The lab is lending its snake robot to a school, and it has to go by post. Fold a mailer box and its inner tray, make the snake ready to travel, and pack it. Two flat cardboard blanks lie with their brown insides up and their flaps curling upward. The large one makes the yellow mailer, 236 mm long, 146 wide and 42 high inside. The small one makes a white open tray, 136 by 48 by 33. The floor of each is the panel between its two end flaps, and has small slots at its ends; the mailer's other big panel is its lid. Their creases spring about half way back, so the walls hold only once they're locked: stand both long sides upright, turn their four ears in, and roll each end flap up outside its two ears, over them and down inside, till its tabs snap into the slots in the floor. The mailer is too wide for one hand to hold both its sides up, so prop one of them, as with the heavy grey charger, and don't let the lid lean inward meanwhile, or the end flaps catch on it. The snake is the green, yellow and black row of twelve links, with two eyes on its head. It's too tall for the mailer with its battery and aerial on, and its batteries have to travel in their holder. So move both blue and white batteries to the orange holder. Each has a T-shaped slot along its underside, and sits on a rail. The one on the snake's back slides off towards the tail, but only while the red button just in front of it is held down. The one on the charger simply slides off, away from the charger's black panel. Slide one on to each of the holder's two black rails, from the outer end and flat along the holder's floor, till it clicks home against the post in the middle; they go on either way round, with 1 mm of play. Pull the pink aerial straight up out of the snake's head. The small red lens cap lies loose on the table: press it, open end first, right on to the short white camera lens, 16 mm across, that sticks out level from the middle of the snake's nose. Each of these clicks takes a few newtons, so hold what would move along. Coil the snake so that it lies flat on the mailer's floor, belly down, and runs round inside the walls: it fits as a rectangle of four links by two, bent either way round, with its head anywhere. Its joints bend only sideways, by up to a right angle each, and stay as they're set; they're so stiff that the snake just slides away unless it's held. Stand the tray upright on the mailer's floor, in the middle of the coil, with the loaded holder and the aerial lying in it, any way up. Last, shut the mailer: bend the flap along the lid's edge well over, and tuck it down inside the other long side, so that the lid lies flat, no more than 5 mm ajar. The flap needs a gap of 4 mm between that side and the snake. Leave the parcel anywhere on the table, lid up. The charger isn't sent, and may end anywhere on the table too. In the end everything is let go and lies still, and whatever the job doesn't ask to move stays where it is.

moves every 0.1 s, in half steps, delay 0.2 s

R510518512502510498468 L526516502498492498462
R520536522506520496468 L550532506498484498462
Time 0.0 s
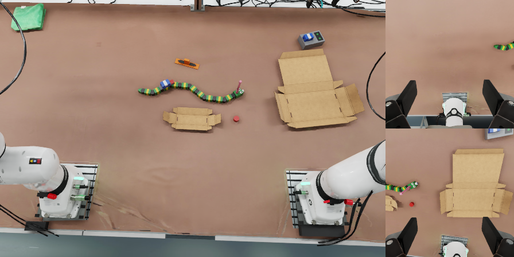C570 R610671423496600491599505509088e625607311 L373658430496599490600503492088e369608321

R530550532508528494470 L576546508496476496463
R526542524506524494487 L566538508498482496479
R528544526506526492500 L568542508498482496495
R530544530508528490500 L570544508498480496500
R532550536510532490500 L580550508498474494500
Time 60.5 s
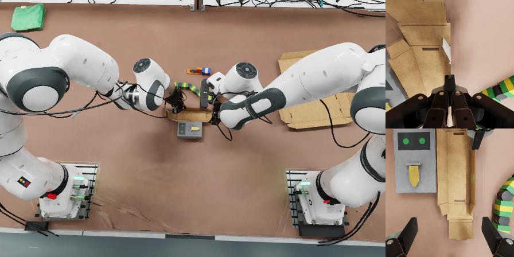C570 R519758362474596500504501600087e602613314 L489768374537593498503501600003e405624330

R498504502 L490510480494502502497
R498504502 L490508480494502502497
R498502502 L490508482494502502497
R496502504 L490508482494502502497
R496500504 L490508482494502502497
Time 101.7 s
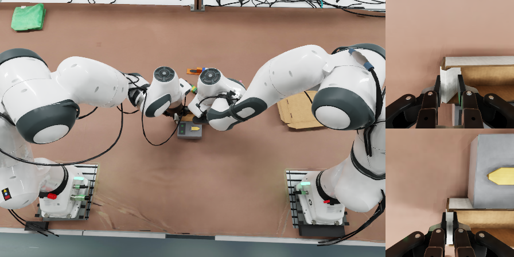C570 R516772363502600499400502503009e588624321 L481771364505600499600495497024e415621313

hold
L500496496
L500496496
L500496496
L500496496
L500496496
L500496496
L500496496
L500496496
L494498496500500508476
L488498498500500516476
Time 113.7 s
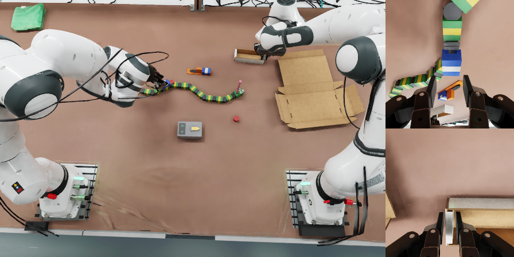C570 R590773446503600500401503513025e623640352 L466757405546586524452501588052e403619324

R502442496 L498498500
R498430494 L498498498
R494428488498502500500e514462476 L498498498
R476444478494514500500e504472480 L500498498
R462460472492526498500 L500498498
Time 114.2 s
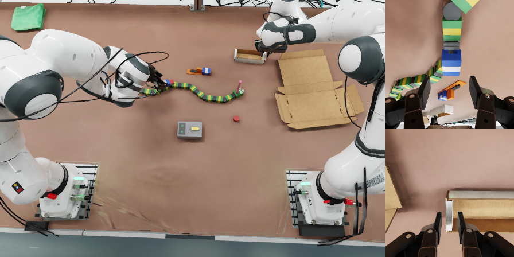C570 R590766447503600501401502513025e623638350 L466757405546586524452501588056e403619324

R442476468490538498500 L500498498
R426484468490544496500 L500500498
R412486471490548496500 L500498498
R404484475488552498500 L500498498
R402484477488552500500 L500500498
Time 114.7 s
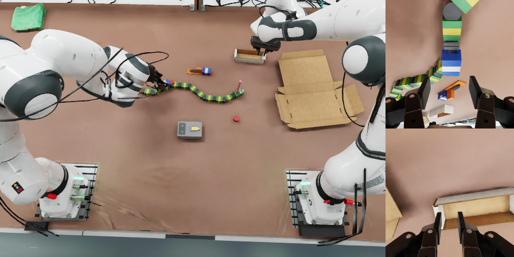C570 R582760442503600497405504532025e622634348 L466757405546586524452501588056e403619324

R406486481488554500500 L500498498
R406492485488554500500
R406496485488554500500
R402500487488554500500
R400504487488554500500
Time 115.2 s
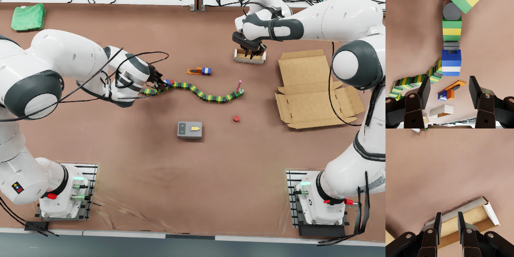C570 R566755436503599490422508562025e614635347 L466757405546586524452501588056e403619324

R398506487488552500500
R398506485488552500500
R398506485488552500500
R398506485488554500500
R398506485486554500500
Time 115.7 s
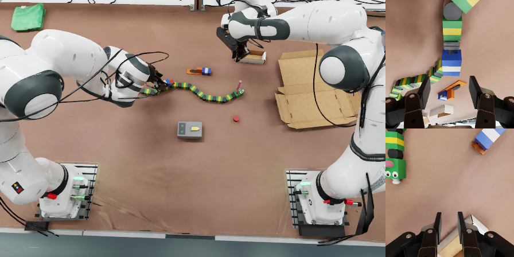C570 R548754430499599484451514586025e606639347 L466757405546586524452501588056e403619324

R396508485486552500500
R396508485488552500500
R394510485488552500500
R394510483488552500500
R394510483488552500500
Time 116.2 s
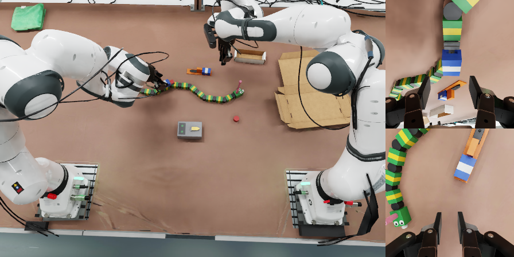C570 R533754426495598479480519596025e600643348 L466757405546586524452501588056e403619324

R394510483488552500500
R394512481488552500500
R394512481488552500500
R394514481488552500500
R394516481488552500500
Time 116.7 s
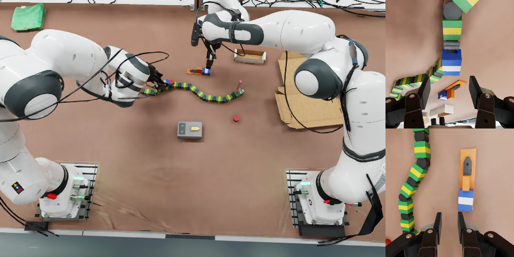C570 R514754421488596477518525595025e593649347 L466757405546586524452501588056e403619324

R394518481490552500500
R392518483490552500500
R390520485492552502500
R392520487492548502500
R402520489494544502500
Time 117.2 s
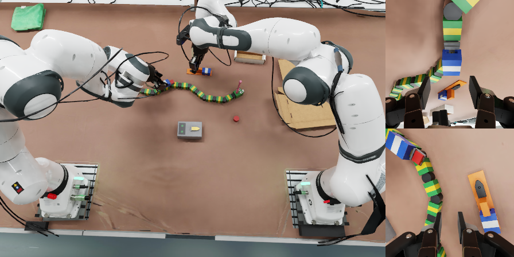C570 R498756415482595475550531581025e586654346 L466757405546586524452501588056e403619324

R414518493496536502500
R436516498498524504500
R444514500498520504500
R450514500498518504500
R450514500498518504500
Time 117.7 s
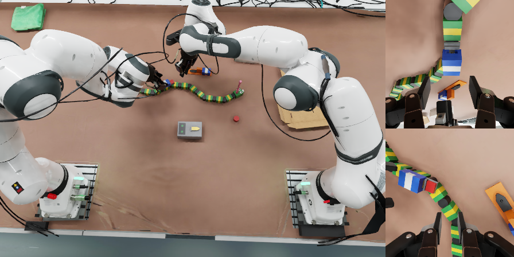C570 R487758413478595477567532567025e581659344 L466757405546586524452501588056e403619324

R450514498498514504500
R452514498498512504500
R452514498500512504500
R454514498500512504500
R454514498500512504500
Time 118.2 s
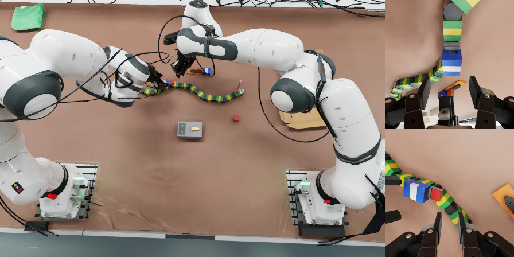C570 R484759412476594477572533561025e580661344 L466757405546586524452501588056e403619324

R460512498500508504500
R466510500500504504500
R470508502
R474508502
R474508502
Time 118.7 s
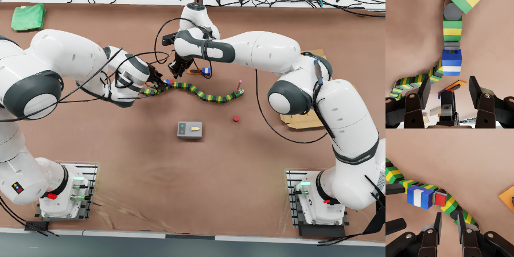C570 R481760411475594478576533557025e578663343 L466757405546586524452501588056e403619324

R474508500
R478506500
R484504500
R492500502
hold
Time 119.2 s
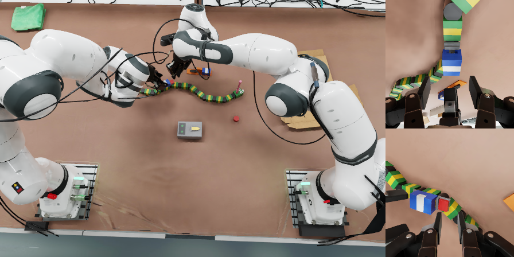C570 R478761411474594478576534556025e577665343 L466757405546586524452501588056e403619324

R504496502
R506496500
R506498498
R504498496
R504498498
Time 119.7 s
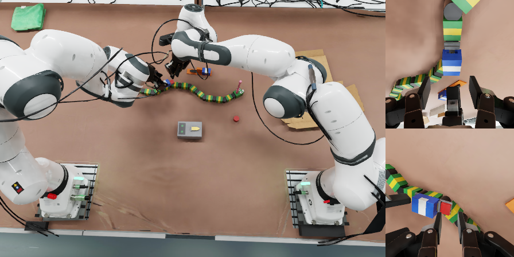C570 R477761412474594479576534556025e576666343 L466757405546586524452501588056e403619324

R504498498
R504498498
R504498498
R504498498
R502498498
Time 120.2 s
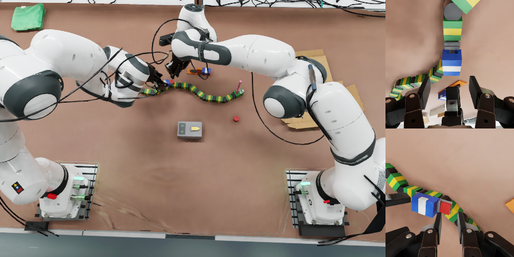C570 R477761412474594479575534557025e576666343 L466757405546586524452501588056e403619324

R502498496
R500498496
R500498496
R500510496500500500510 L500516500
R500520496500500502510 L498526502
R500526496500500502509 L498536502
R498522500 L500536502
R494520504 L500540504
R492520506 L502538508
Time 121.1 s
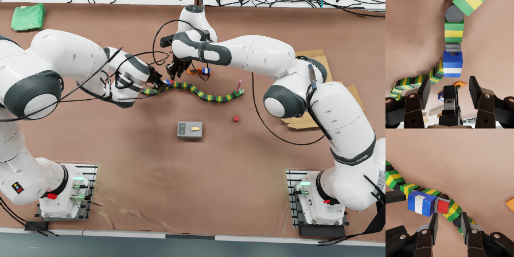C570 R479763411474594477575534557036e576666343 L465759404546586524451502587056e404619324

R490522508 L504538510
R490524508 L506538514
R490526508502500504500 L508538516
R488526508 L510538520
R488522510 L510532520
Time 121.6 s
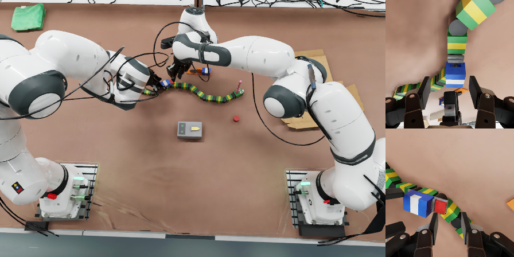C570 R479765410475594477575534557036e576667343 L464762402545586523452502587056e405620325

R486516512 L510526520
R486512514504502504500 L508522520
R486508514504502504500 L508520520
R486508514504502504500 L508518520
R486508514504502504500 L508518520
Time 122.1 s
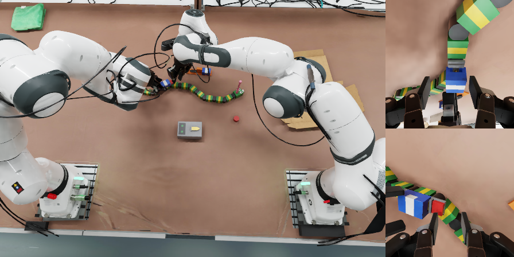C570 R479767410475594476575534557036e576668343 L465764402545586523452502588056e406622326

R488508512 L506518518
R490508508 L504516514
R494504506 L500510508
R496502504 L500502504
L500496500
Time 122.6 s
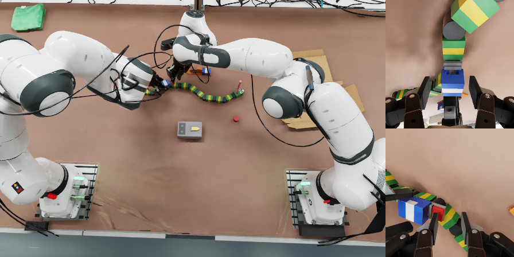C570 R478768411473594478574535557036e576669343 L466766404545586524452501588056e407623327

L500492498
L500494496
R504498498 L500494494
R504500498 L500494494
R504500498 L500494494
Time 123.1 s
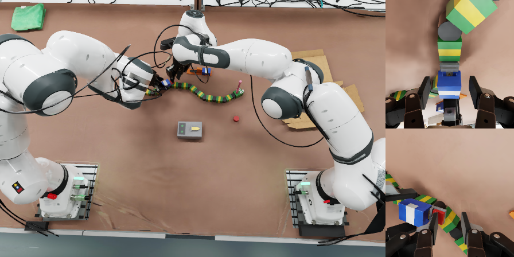C570 R477768412472594478574535557036e576670343 L466767405546586524452501588056e408624328

R504500498 L500494494
R504500498 L498494494
R504500498 L498494496
R504500498 L498494496
R504500498 L496494496
R504500498 L496496494500498500460
R504500498 L496498494498498502460
R504500498 L496500494500500502460
R504500498 L496502496500500502461
L496502498500500502471
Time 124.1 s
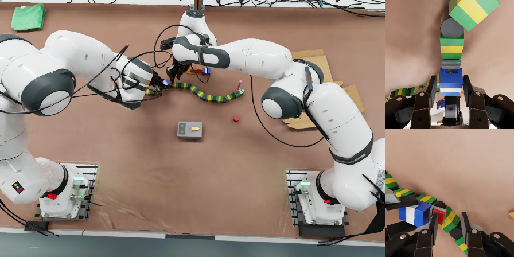C570 R477768412473594478574535557036e576670343 L466766405546585524452501588034e407624328

L498502500500500502471
L498502500500500502471
hold
hold
hold
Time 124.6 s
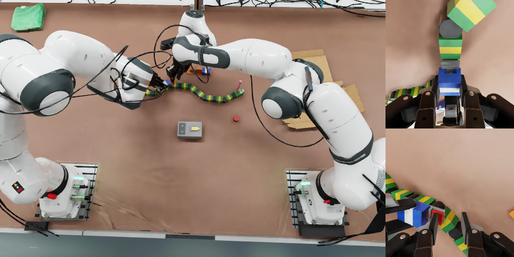C570 R477768412473594478574535557036e576670343 L466766405546586524452501588029e407624328

hold
hold
hold
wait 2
R500504500
R500512500
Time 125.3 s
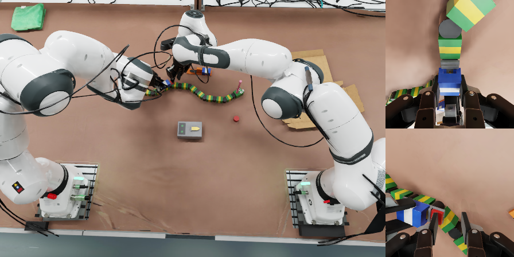C570 R478768412473594478574535557036e576670343 L466766405545586524452501588029e407624328

R500518500
R500522502
R498522502
R498528502
R498532502
R498534504
R496532504
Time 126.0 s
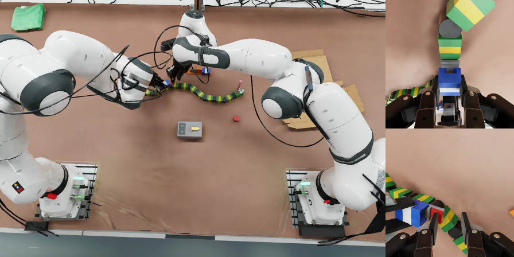C570 R478769411474594478574535557036e576670343 L466766405545586524452501588029e407624328

R496528506
R496528506
R496528506
R496528506
R496528506
R496528506
R496528506
R496528506
R496528506
R496528506
R496528506
R496528506
R496528506 L492502496
R496528506 L484502492
R496528506 L478502488
R496528506 L470502484
R496528506 L462502480
R496528506 L458502476
R496528506 L450502472
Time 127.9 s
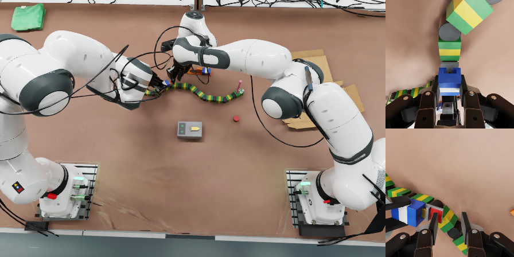C570 R478769411474594478574535557036e576670343 L464766404545586524452501587029e407623327

R496528506 L448502470
R496528506 L448500472
R496528506 L460500478
R496528506 L468500478
R496528506 L474500480
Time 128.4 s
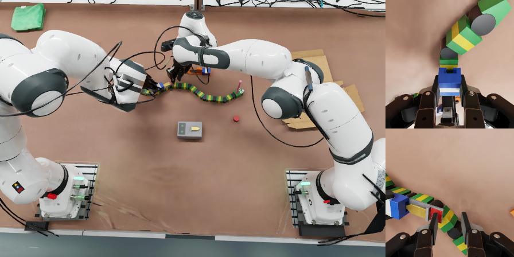C570 R478769411474594478574535557036e576670343 L457766401544587524451500587029e404620326

R496528506 L476500480
R496528506 L478500480
R496528506 L478500482
R496528506 L480498482
R496528506 L490490490502500494490
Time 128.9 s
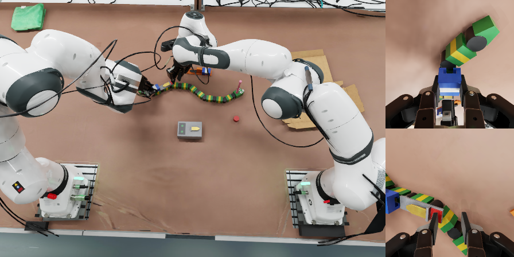C570 R478769411474594478574535557036e576670343 L452767398543587524451500587029e402619325

R496528506 L494490492502500494490
R496528506 L496490494502500494490
R496528506 L500490496502502494490
R496528506 L500490498502502494490
R496528506 L502490498502502494490
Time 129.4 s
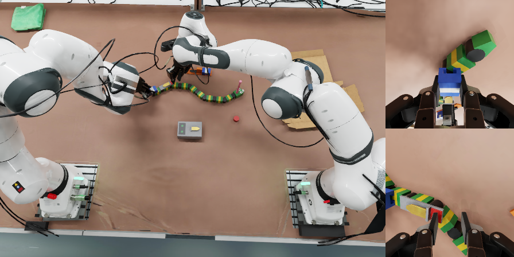C570 R478769411474594478574535557036e576670343 L451767397543587523451501587029e402619325

R496528506 L502490498502502494490
R496528506 L502490498
R496528506 L504490500
R496528506 L504490500
R496528506 L506490504
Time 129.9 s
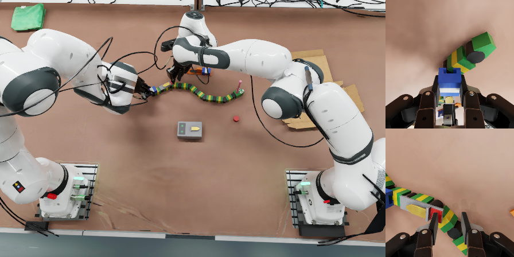C570 R478769411474594478574535557036e576670343 L450767396544587523452501588029e401618325

R496528506 L506490504
R496528506 L506492506
R496528506 L504494504
R496528506 L502498502
R496528506
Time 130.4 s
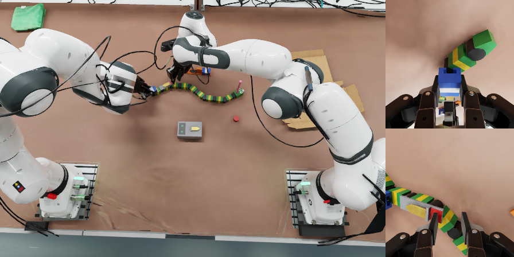C570 R478769411474594478574535557036e576670343 L450766396545586524452501588029e400617324

R496528506
R496528506
R496496506 L504480504
R496464506 L506460506500502502490
R496446506 L512450512500506502490
R496430504 L514448514500508502490
R510434508504492500500 L530462528500516504490
R524446508508484500500 L544478542498524506490
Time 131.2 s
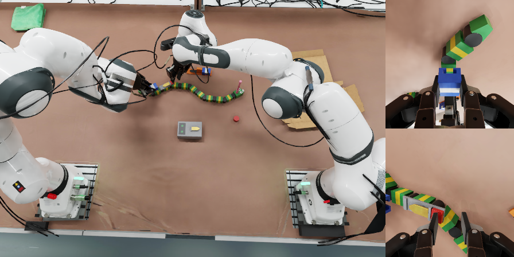C570 R477766412473594479574535558036e576669343 L453760399547585523454501589029e399616323

R524462504506484500500 L540492536498518504490
R532474506508478500500 L550502550498520504490
R536478510512472500500 L560512560498526506490
R540480514516468502500 L570518572498530508490
R544480518518464502500 L577526586498530508490
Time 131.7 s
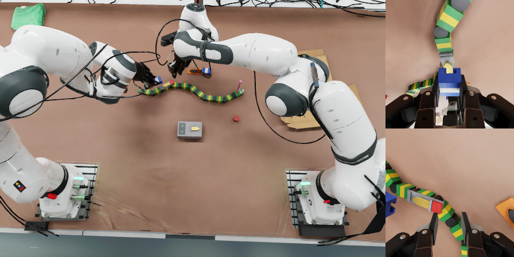C570 R481761414476595481568531566036e578664343 L460754404549586516469500595029e398616323

R548478520520462502500 L577534592498532508490
R544478516518466502500 L568538582498526508490
R548478518520464504500 L566548582498526508490
R552478520522458504500 L568558580500528510490
R542480512516468502500 L554552566500520508490
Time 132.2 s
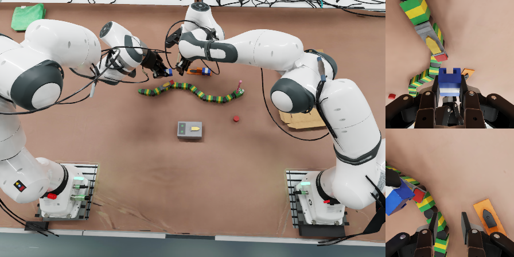C570 R489761419479597488552522582036e581658344 L472754415550587505489500599029e402622330

R540480510514470502500 L554562568500520508490
R534480510514472502500 L554568566498522510490
R532480510514472502500 L554568566498522510490
R530482510512476502500 L550568566500520508490
R534480512514474502500 L536558552500512508490
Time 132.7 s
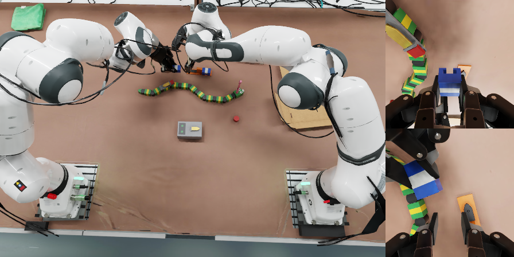C570 R496762423480598493535513593036e584653344 L481759423548587497505500600029e408632338

R534480514514474504500 L522548536500506508490
R534480512514474504500 L512536524500502508490
R530480510512476502500 L508526516500502506490
R526484506510480502500 L504522514498500506490
R520488506508484502500 L504524512498500506490
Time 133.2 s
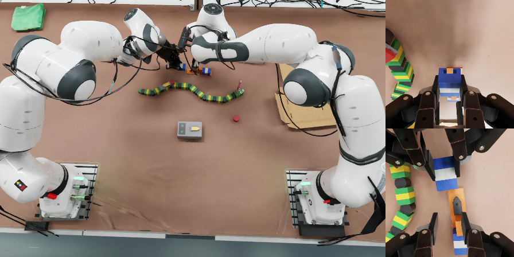C570 R502762426480598498521506598036e587650344 L485764428548588495510500599029e411640343

R518490506508486502500 L504524512498500506490
R516492506508488502500 L504520510
R514490506506490502500 L504512506
R510486504504492502500 L502504504
R508482504504494502500
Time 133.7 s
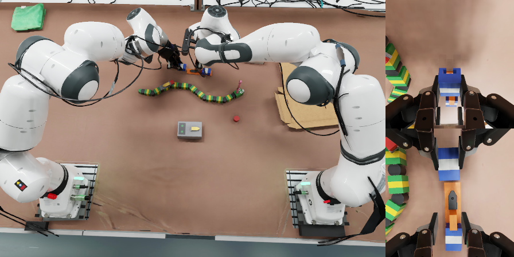C570 R505764427481598501513502599036e588648344 L485767430545589494511501599029e412643344

R506480504 L498494498
R504480502 L498494496
R504480502 L498496496
R504480502 L498496496
R504482502 L498496496
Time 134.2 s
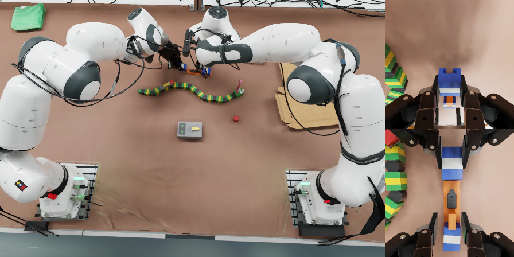C570 R505764427480598501511501599036e589648344 L486767430545589494511501599029e412644344

R504486500 L498496496
R502494500 L498496496
L498496496
L498496496
R498504500 L498496496
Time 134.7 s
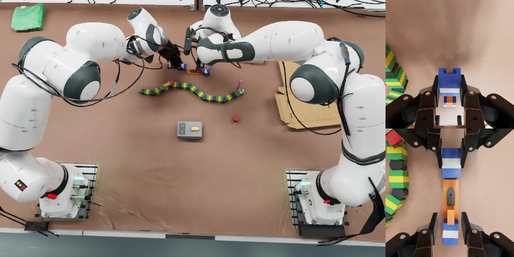C570 R506761427480598502510500599036e590646344 L486767430545589494511501599029e412644344

R498502502 L498496496
L496498496
L496498496
L496500496
L496500496
